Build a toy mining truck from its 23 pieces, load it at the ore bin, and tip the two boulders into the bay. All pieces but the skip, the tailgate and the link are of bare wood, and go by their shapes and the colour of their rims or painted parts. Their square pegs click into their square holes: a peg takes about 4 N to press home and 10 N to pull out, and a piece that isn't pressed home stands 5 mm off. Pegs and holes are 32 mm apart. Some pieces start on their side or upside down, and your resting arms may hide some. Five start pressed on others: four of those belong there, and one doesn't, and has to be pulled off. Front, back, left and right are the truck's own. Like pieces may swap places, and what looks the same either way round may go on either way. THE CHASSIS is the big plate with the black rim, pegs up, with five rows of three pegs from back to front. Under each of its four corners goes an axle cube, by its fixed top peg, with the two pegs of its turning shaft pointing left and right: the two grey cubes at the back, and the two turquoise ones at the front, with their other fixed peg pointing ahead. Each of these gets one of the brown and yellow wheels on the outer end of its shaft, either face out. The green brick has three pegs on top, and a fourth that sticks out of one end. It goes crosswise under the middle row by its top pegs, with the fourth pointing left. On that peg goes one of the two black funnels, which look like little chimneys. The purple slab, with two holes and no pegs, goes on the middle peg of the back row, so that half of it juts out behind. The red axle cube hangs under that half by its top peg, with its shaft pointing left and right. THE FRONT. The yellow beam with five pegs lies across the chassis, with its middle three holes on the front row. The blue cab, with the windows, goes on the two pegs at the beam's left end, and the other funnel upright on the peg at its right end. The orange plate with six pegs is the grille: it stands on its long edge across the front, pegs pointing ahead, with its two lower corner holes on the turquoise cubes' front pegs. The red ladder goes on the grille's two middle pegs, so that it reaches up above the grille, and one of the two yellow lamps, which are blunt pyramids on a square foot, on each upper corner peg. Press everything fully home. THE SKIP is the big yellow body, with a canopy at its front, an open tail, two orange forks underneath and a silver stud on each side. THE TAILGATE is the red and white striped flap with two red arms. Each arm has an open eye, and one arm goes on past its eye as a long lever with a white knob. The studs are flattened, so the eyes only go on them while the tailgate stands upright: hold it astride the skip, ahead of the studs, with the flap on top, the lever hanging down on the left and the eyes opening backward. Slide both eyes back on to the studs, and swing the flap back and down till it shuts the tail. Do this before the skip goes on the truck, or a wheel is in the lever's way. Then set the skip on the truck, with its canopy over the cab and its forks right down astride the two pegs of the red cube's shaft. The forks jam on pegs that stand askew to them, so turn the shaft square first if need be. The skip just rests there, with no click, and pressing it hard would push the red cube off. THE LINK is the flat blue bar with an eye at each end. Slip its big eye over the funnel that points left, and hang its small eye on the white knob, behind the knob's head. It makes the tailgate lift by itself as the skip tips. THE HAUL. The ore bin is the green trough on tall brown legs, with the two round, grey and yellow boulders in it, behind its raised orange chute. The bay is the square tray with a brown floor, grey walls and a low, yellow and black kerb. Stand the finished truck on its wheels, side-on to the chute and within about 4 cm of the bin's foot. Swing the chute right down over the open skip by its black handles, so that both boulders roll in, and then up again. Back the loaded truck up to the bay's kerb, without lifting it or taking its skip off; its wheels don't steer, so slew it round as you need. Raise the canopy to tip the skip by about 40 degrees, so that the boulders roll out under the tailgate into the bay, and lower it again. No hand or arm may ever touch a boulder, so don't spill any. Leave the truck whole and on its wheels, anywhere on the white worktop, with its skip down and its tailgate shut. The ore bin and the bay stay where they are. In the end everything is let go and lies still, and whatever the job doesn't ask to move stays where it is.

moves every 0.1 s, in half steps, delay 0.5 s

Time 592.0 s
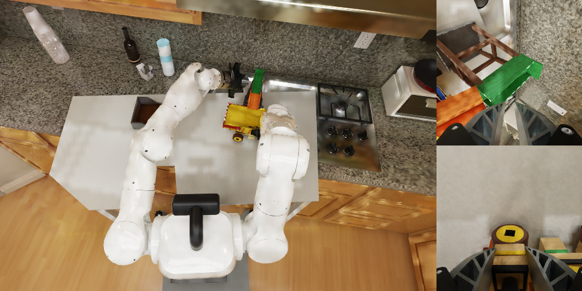C561 R559751398507596528402501521032e539631317 L536709449569553548514424563011e449670344

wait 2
L499500502502500501517
L499500502502500501517
L500500500500500500510
hold
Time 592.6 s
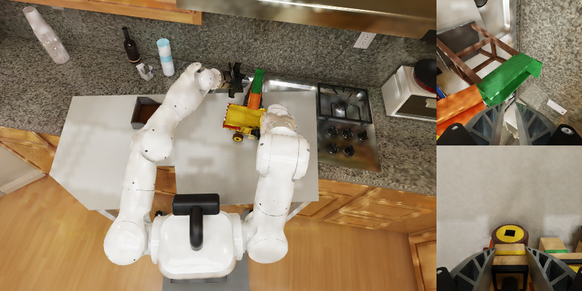C561 R559751398507596528402501521032e539631317 L536708449570553548514424563011e449670344

hold
hold
L482488487
L465474476
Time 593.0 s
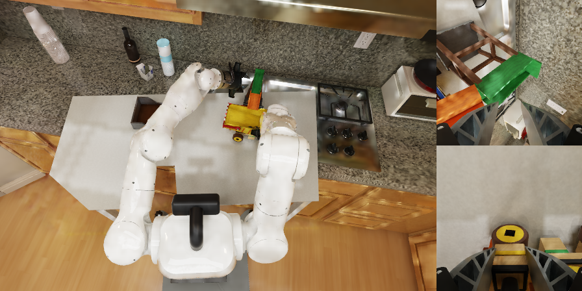C561 R559751398507596528402501521032e539631317 L537708449570553549514424563026e449669344

L458466468
L465472463
L481486475
L496498489
L504504496
hold
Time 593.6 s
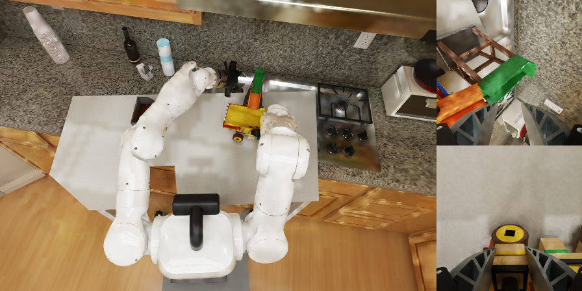C561 R559751398507596528402501521032e539631317 L531704447569553549514423563027e443664343

hold
hold
L501524480503494504500
L502546461505486509500
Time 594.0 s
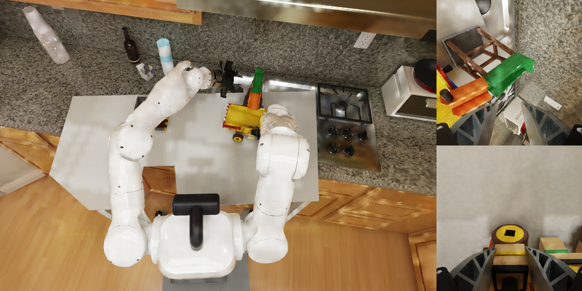C561 R559751398507596528402501521032e539631317 L527701443570553549514424563027e436658340

L505548453500492509500
L508548453500494509500
L498542463503488508500
L503544457502490510500
L503526472500496504500
L501520480500496504500
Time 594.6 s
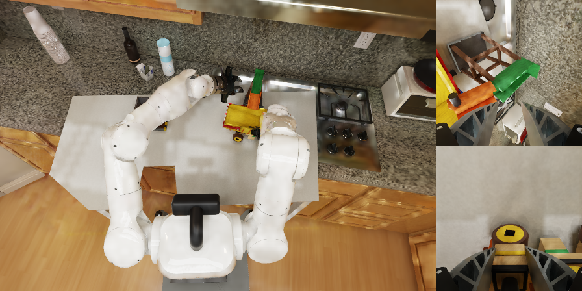C561 R559751398507596528402501521032e539631317 L528706439565554554513423562027e434654337

L500518482503494504500
L502520479503496504500
L503520479500496504500
L501514485
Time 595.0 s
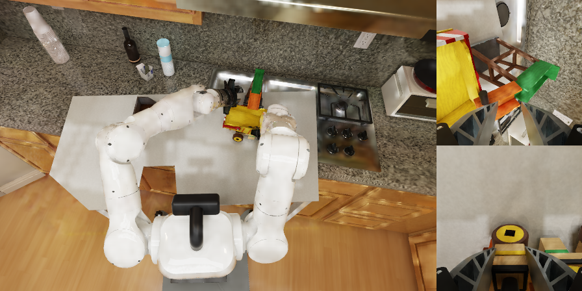C561 R559751398507596528402501521032e539631317 L528714433558556559513422562027e433650334

L502510487
L501510489501498503500
L500510491501496503500e510492494
L504508488
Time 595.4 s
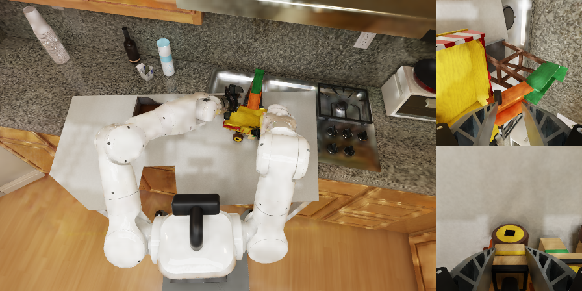C561 R559751398507596528402501521032e539631317 L528717430555557562512422561027e433649333

L501506494
hold
hold
hold
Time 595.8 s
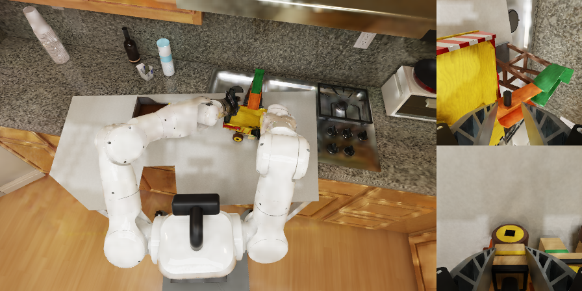C561 R559751398507596528402501521032e539631317 L528720427552558563512422561027e434648333

L511510514
L520520528
L522524528497500501500
L509512518
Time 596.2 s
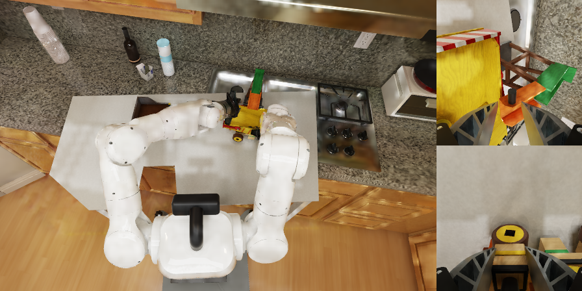C561 R559751398507596528402501521032e539631317 L528721426551558563513422561027e435648332

L508508515500498500495
L511512514500500500495
L509514509
L505510512
L506510510
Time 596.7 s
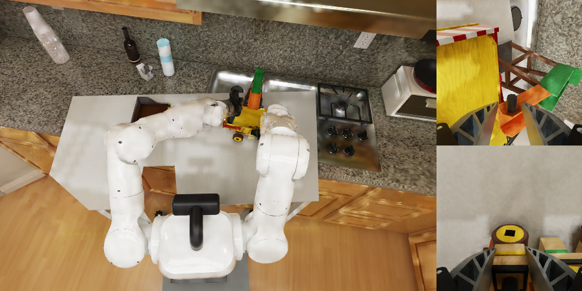C561 R559751398507596528402501521032e539631317 L531724430551559563513422562027e439651335

L509512509
L507510508
L507510508
L505510507
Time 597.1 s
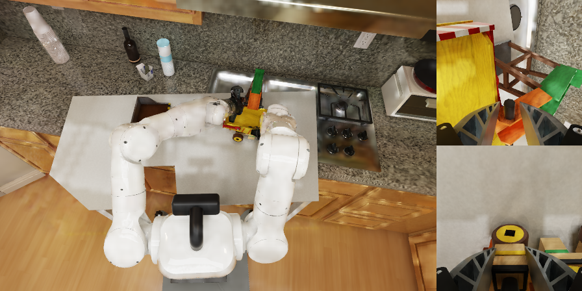C561 R559751398507596528402501521032e539631317 L533726432551559563513422562023e441653337

L504506504500500500495
L502504501500500500495
L500502500500500500495
L500502500500500500495
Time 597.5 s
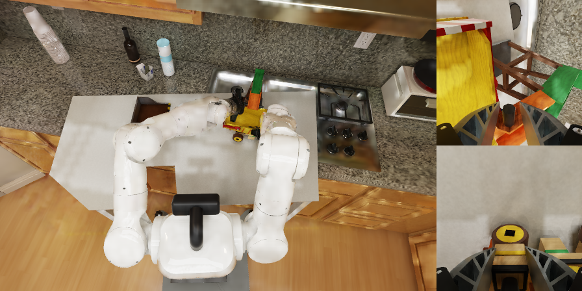C561 R559751398507596528402501521032e539631317 L534728434551558563513422562023e443655338

L500502500500500500495
L500502500499500502495
L500502500499500502495
L500500500500500500495
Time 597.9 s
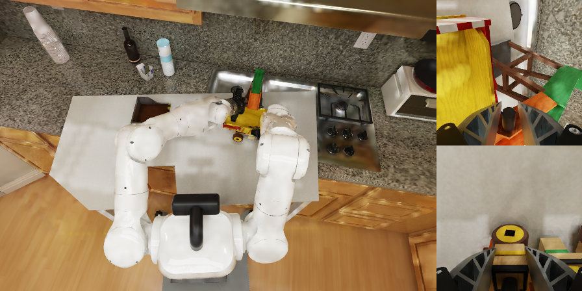C561 R559751398507596528402501521032e539631317 L535728435551558563513422562018e444656338

L500500500500500500495
L500500500500500500495
L500500500500500500509
hold
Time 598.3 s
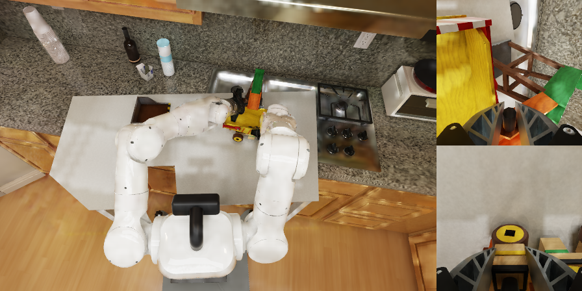C561 R559751398507596528402501521032e539631317 L535728435551559563513422562013e444656338

hold
hold
L500496500
L500492500
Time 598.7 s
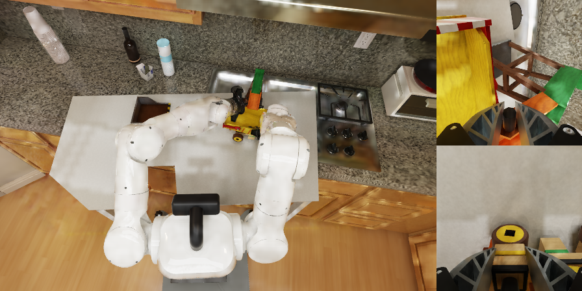C561 R559751398507596528402501521032e539631317 L535728435551559563513422562013e444656338

L500486500
L498480499
L500470500
L501464503
L503462508
L503460513
L504458515
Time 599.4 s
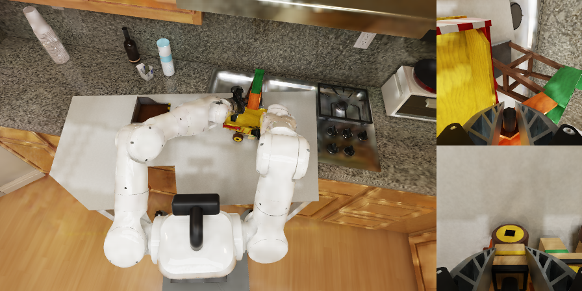C561 R559751398507596528402501521032e539631317 L535728435551559563513423562013e444655338

L505458516
L505464518
L505468518
L505472516
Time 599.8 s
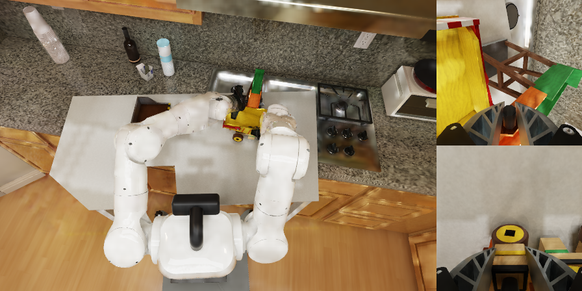C561 R559751398507596528402501521032e539631317 L535723435550560562514423563013e444654337

L505478516
L505486509
L503494504
hold
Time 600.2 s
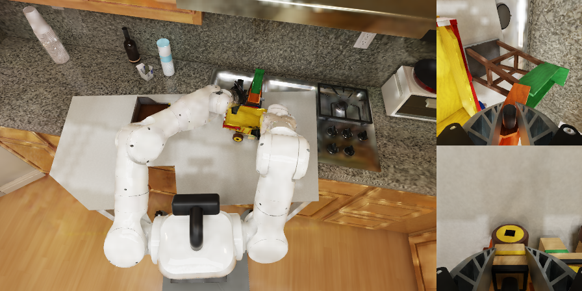C561 R559751398507596528402501521032e539631317 L535717438550560563514423562013e445653337

hold
hold
hold
L502492505
